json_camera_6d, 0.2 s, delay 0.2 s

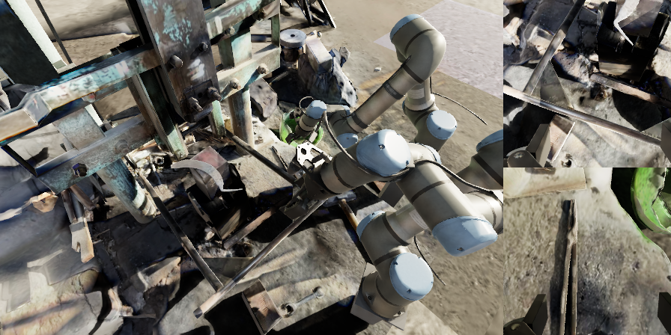R 232 -143 1473, -15 34 93, 88 -37 29, 87. L 99 77 726, -42 34 84, 48 -70 52, 88. Camera 1262, 0 -62 -79
{"right": {"position": [0.232, -0.143, 1.473], "rotation": [-0.443, -0.862, 0.246, 0.883, -0.373, 0.286], "gripper": 0.087}, "left": {"position": [0.099, 0.077, 0.726], "rotation": [-0.765, -0.630, -0.133, 0.485, -0.700, 0.524], "gripper": 0.088}}

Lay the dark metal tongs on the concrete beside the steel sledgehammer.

{"right": {"position": [0.208, -0.112, 1.498], "rotation": [-0.410, -0.872, 0.268, 0.903, -0.345, 0.258], "gripper": 0.087}, "left": {"position": [0.099, 0.077, 0.726], "rotation": [-0.765, -0.630, -0.133, 0.485, -0.700, 0.524], "gripper": 0.088}}
